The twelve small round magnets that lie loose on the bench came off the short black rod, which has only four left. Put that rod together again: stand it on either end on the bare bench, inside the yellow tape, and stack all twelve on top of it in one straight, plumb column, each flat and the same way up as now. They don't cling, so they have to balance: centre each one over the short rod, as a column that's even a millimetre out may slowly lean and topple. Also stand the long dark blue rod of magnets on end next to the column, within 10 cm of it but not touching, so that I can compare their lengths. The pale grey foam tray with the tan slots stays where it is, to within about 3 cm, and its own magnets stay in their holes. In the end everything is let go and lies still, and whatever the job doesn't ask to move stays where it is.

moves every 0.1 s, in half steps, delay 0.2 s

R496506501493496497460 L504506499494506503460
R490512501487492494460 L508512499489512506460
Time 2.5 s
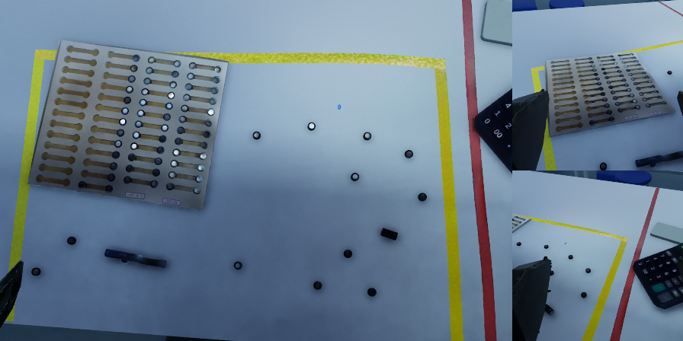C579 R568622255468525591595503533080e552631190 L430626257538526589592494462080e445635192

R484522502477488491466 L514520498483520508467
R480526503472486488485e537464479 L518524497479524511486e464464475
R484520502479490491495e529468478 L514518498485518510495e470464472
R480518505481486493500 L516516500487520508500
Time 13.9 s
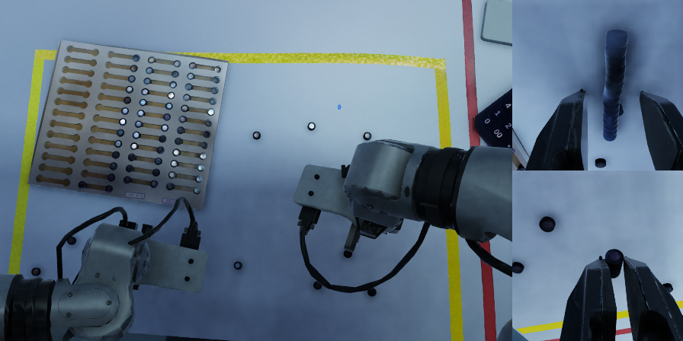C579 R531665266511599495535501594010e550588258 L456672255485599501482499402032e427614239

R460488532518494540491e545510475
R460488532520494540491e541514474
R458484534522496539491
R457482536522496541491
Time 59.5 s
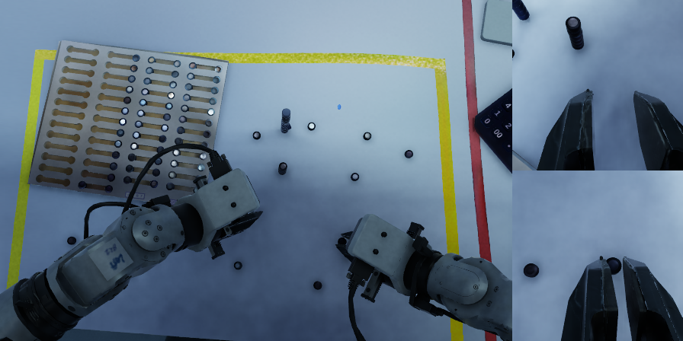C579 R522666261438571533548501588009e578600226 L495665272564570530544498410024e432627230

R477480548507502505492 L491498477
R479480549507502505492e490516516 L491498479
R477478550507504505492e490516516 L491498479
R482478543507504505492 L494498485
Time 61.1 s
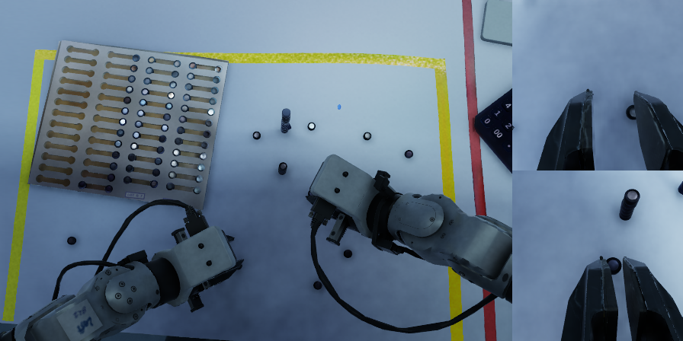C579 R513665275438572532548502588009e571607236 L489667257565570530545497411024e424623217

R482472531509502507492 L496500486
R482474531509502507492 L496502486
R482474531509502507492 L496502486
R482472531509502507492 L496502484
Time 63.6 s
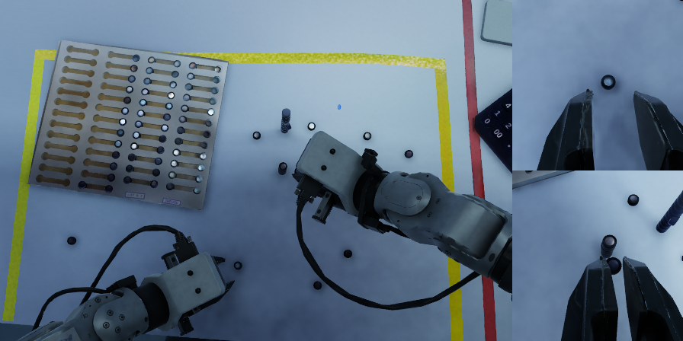C579 R508662282437569535548500588009e569607240 L486667251565570531544499410024e421618213

R495504505 L505516503
R495502505 L505514503
R495504505 L503512504
R496502503 L503510504
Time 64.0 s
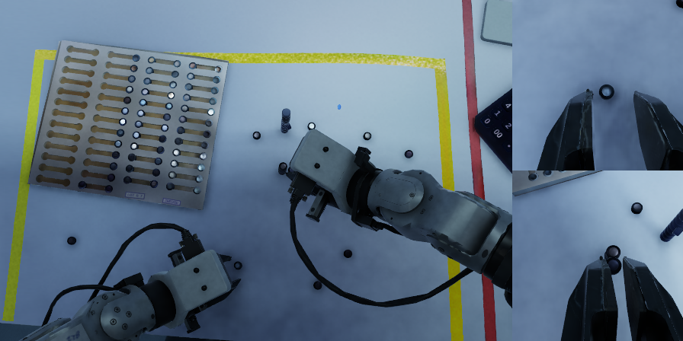C579 R506662282436569534548501588009e568608241 L488668252566569531544497410024e422620214

R496504503 L503510504
R495504505 L503510504
R493504505 L503510504
R495504505 L502510502
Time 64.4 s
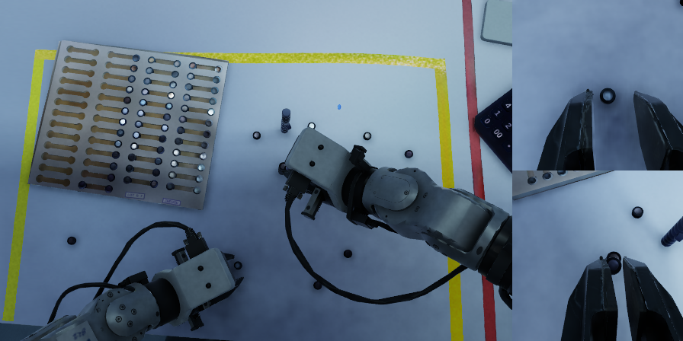C579 R505662283436569534548501588009e567608242 L489669252566569531544498410024e423622214

R495504505 L502512502
R497504505 L500508502
R500508502 L500508502
R502512500 L500508502
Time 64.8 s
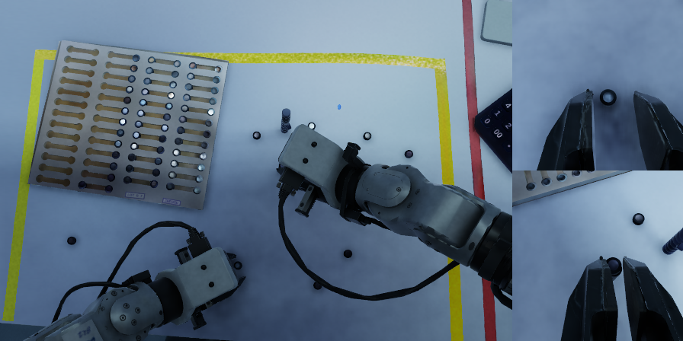C579 R503662284436569534548501588009e565609243 L490671252565569531545497411024e424623214

R502510500 L500508502
R504508497 L502504502
R503506495 L500502502
R503506495
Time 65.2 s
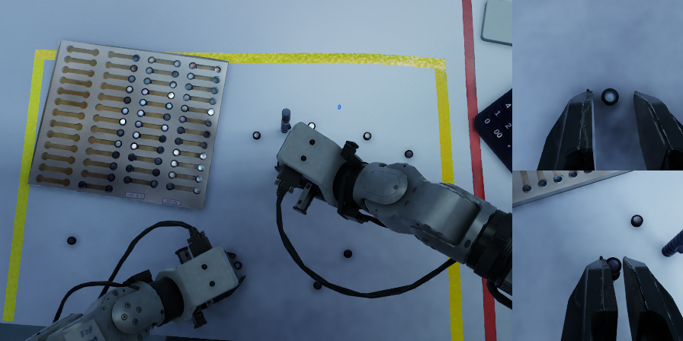C579 R503663285436568535549501587009e565610243 L489672253565569531545498411024e424623214

R503506495
R501506496
R502504498
hold
hold
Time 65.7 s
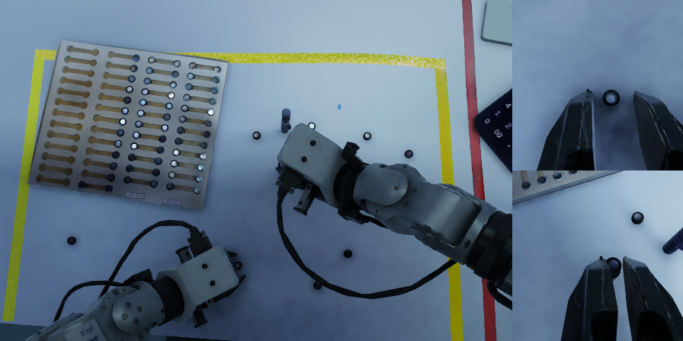C579 R503663284436569535548501587009e565610243 L490672253565569531545498411024e424623214

hold
hold
R500500500500500500517 L500502500500500500475
R500500500500500500517 L500502500500500500475
R500500500500500500512 L500502498500500500490
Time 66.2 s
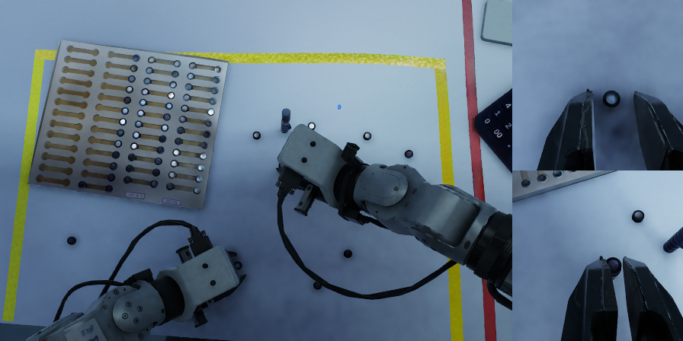C579 R503663284436569534548501588011e565610243 L490672253565569531545498411017e424623215

L500502498498500500492
L500502498498500500492
L498502498498500500492
hold
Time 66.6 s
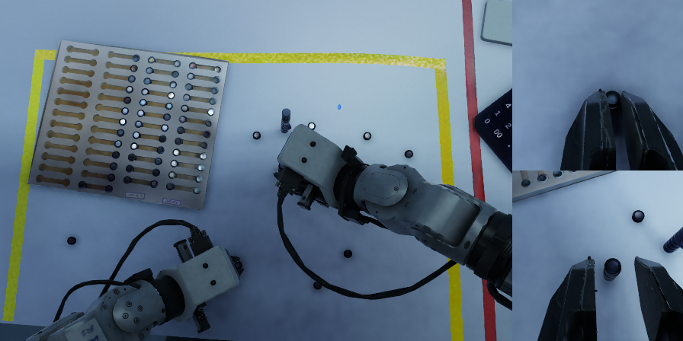C579 R503663284436569534548501588024e565610243 L490672253565569531544499410009e424623215

R511498494 L498490500
R521496489 L498480502
R529494488 L501470504
R521492489 L505466507
R521496495 L509472519
R524498499 L510478529
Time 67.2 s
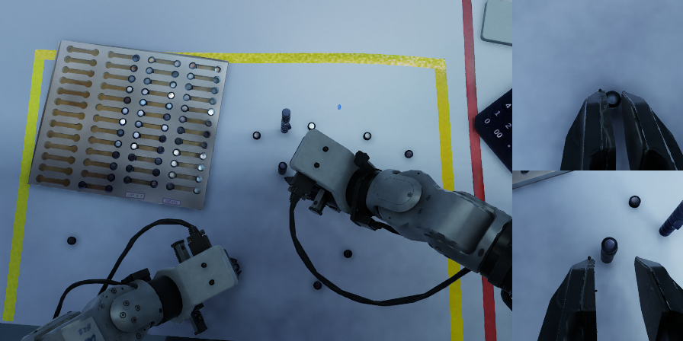C579 R507663282437570535549501587024e568609241 L489670253564571530544498410009e424623215

R531500504 L513480535
R533502507 L511482533
R533502507 L509484533
R535502507 L509484533
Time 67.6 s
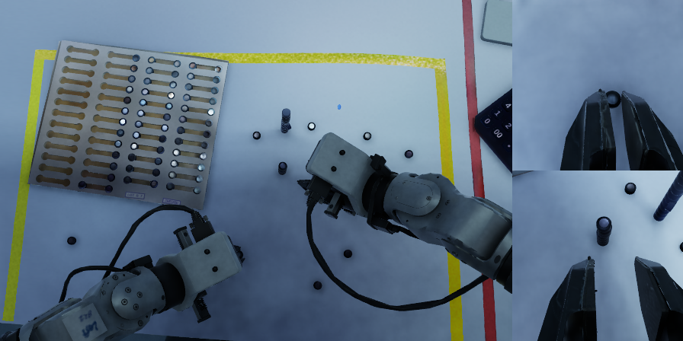C579 R511663282436569534548501588024e570607239 L490667257564570530544499410009e425623219

R527500506 L506486527
R527500508 L506488527
R531500508 L508486531
R538502511 L511486535
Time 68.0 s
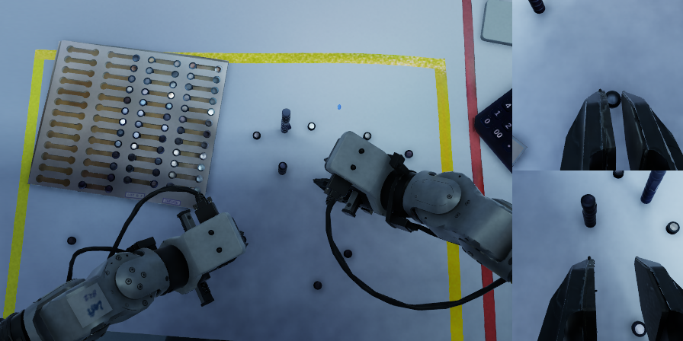C579 R516664282436569534548501588024e571606237 L491665261564571530544498410009e426625223

R538502511 L509486535
R538502511 L509486535
R540502510 L509486535
R540502510 L509484535
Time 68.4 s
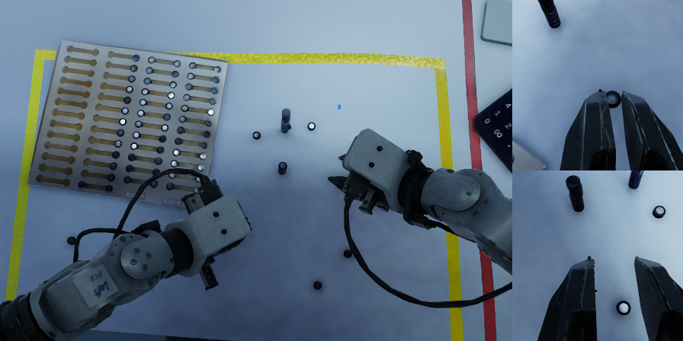C579 R521664283436569534548501588024e572606236 L493664266564571530544498410009e428625226

R534502509 L506486529
R536502509e504506487 L506486527
R538502509 L508486529
R540500512 L510484531
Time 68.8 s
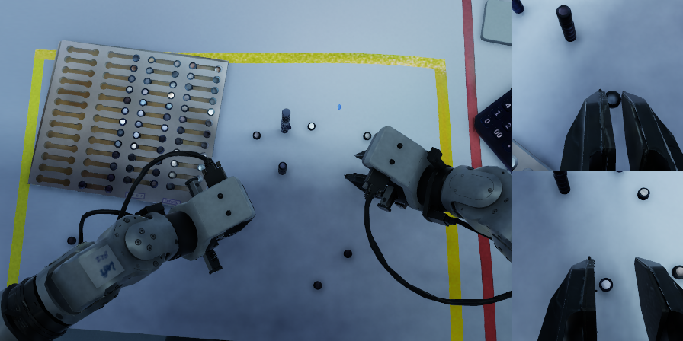C579 R527665284436569534548502588024e573605234 L494664270564571530544498410009e430626230

R536498513 L510486531
R540502510 L510486529
R542502510 L508484529
R540502510 L508484529
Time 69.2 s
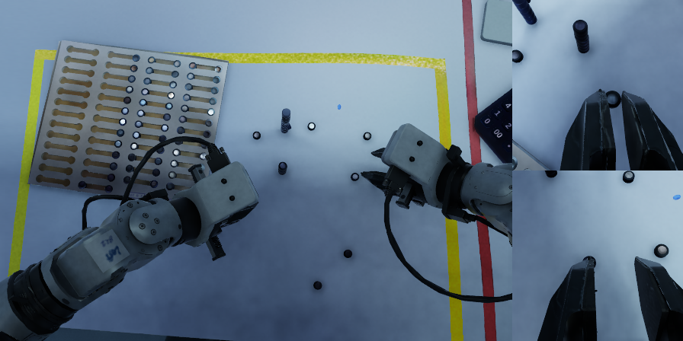C579 R532665285436568534548501588024e573606233 L495663274564571530544498410009e432626233

R533502507 L508484525
R529502506 L509486521
R529502506 L509486519506500497492
R529502508 L511486519506500497492
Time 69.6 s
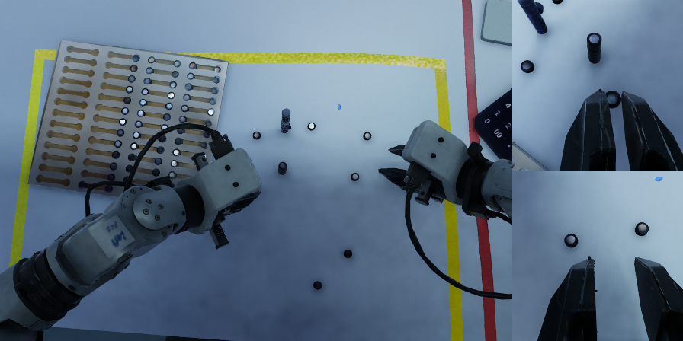C579 R538666286436568534548501588024e573607233 L496662277564571529544497410009e433626236

R527502506 L511486519506500497491
R525502507 L511484519505498495492
R523502505 L508486517506498497491
R523502505 L506484517506498497492
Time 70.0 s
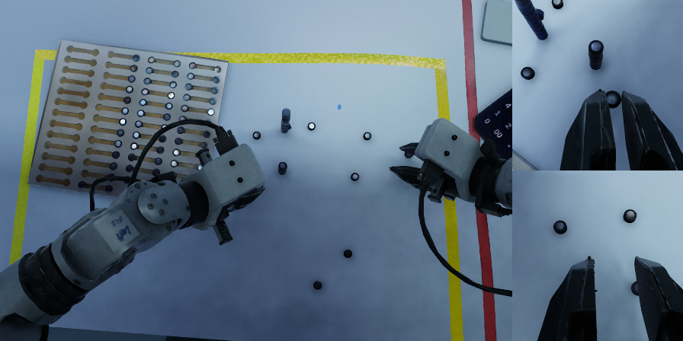C579 R541666286436568534548501588024e573608233 L497663278564571529544496410009e434626237

R523502505 L507484519506500497492
R521502503 L506484517506500497492
R519502503 L508484517506500497492
R519502503 L508484515505500495492
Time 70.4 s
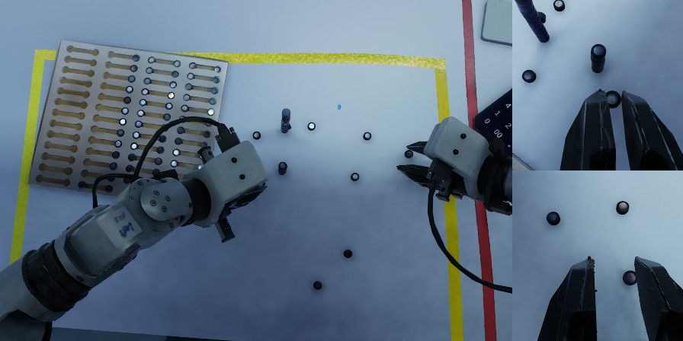C579 R544666287435568534548501588024e573608233 L497663279564571529544496410009e435626237

R519502503 L508484515506500497492
R519500503 L508484517506500497492
R519500503 L508482517508500497492
R519500503 L506484517506498497492
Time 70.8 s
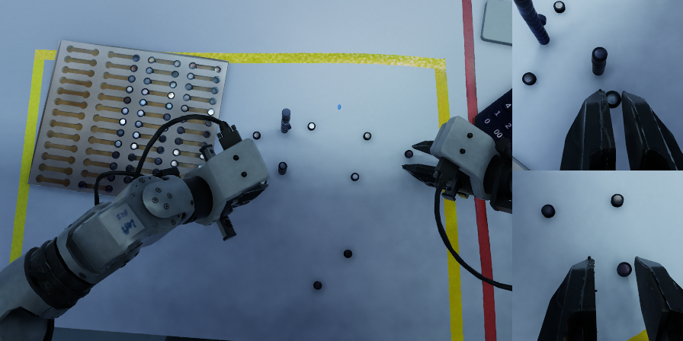C579 R545667287435568534548501588024e572609234 L498662279564571528544496410009e435626238

R519502505 L506484517506498497492
R519502505 L506484517506498497492
R519500505 L506482517508500497492
R517498504 L506482517508500497492
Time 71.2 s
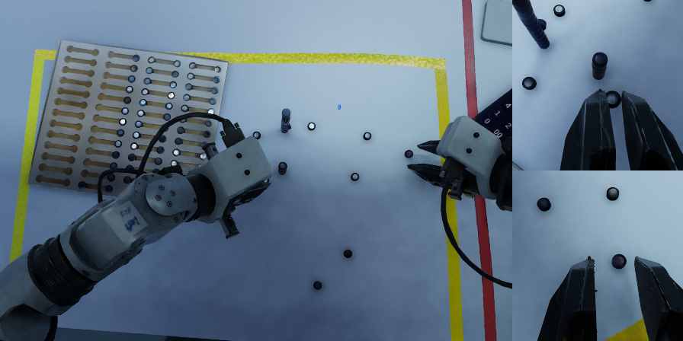C579 R547667287435568534548501588024e572610234 L499662280564571528544496410009e436626239

R511498505 L506482515508500497491
R507496505 L506484515507500495491
R508498503 L506482515507500495492
R508498503 L506482515505500495491
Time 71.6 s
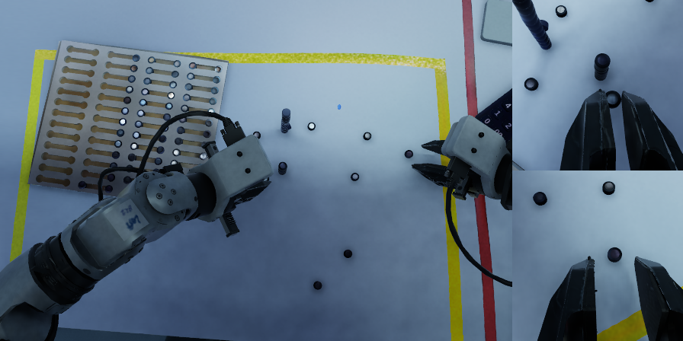C579 R548667287435568534548501588024e571610234 L499662280564572528544496410009e436626239

R509498505 L504486512
R507498503 L501490508
R504498501 L501496504
L502496502
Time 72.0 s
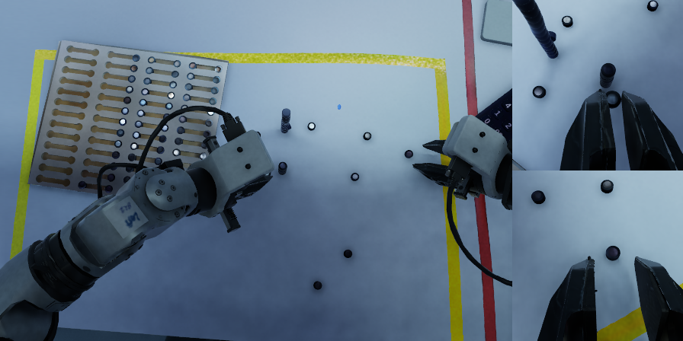C579 R549667287436568535548501588024e571610234 L499661282565570530544497410009e436626240

hold
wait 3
R496504503 L504502501
R493506505 L508502503
R491510505 L509502505
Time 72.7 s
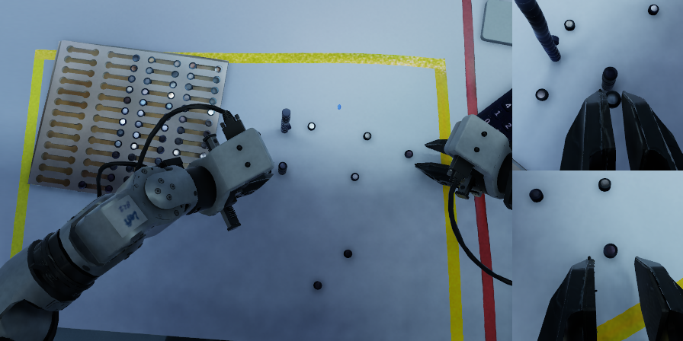C579 R549667288436569535548501587024e571610234 L499660282565569530544497410009e437626240

R488510504 L508506503
R490510503 L507506505
R490510503 L507506503
R492508503 L503506504
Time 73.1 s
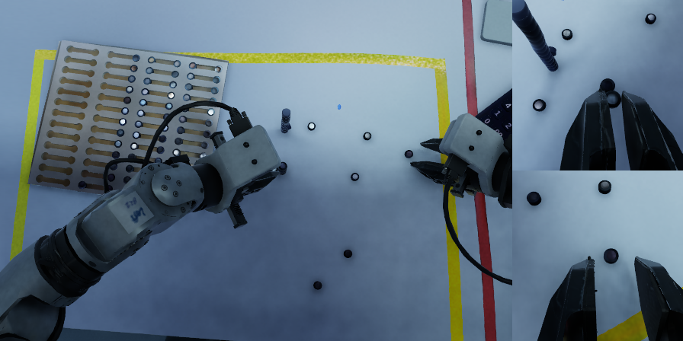C579 R548668288436568535549501587024e570611235 L502660283566569529543497410009e438626241

R494506503 L505506503
R492506501 L505506503
R490508501 L507506503
R492508501 L507506505
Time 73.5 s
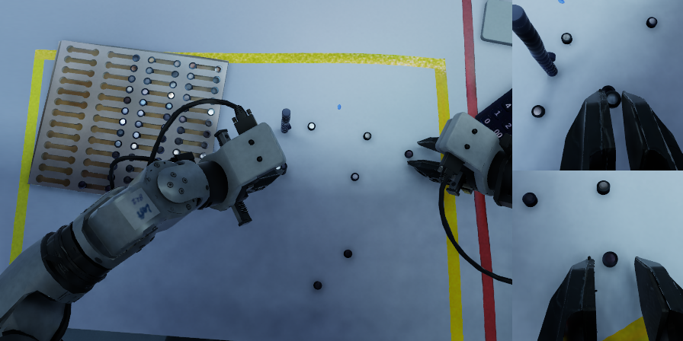C579 R547669289436568535549501587024e570612236 L503660283566569529544496410009e439627242

R492508501 L507506505
R492506501 L505506503
R494506501 L502510502
R494506501 L500512502
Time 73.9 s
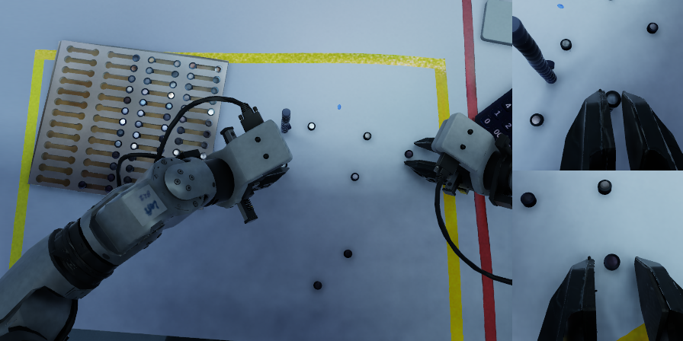C579 R547670289436568535549501587024e569613236 L504661284566569529544496410009e441627243

R496506501 L500510500
R496504501 L500506500
R496502501 L500504498
R494500499 L500504498
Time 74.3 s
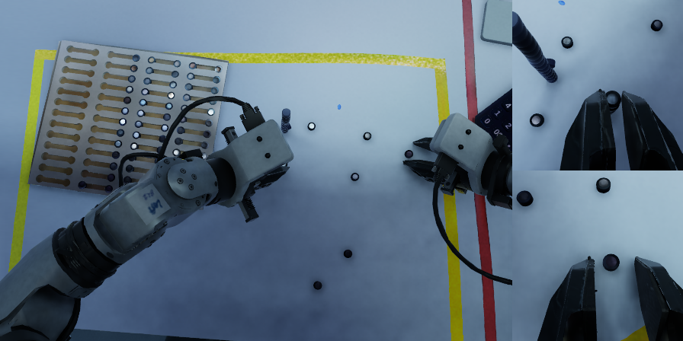C579 R547671289436568536550501587024e568613236 L505662285566569530544497410009e441627243

R492500499 L500504498
R494502499 L500504498
hold
hold
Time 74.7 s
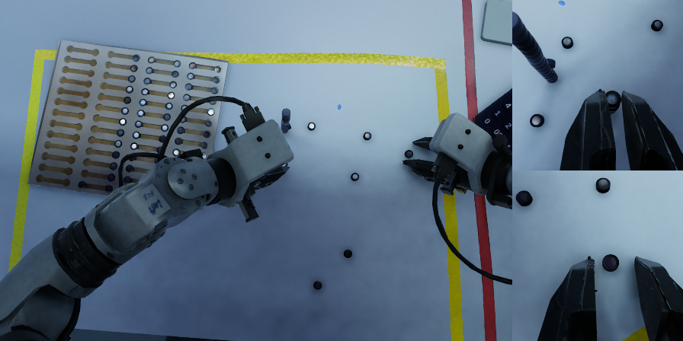C579 R547671289436568536549501587024e568613236 L505662285566569530544497410009e441627243

hold
hold
R500500500500500500476 L500500500500500500516
R500500500500500500476 L500500500500500500516
R500500500500500500489 L500500500500500500512
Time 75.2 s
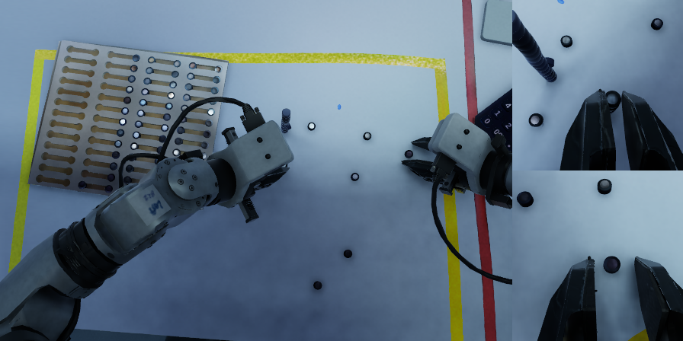C579 R546671289436568535549501587018e568614236 L504662285565569530544497410011e441627243

R500500500500500500492
R500500500500500500492
R500500500500500500492
hold
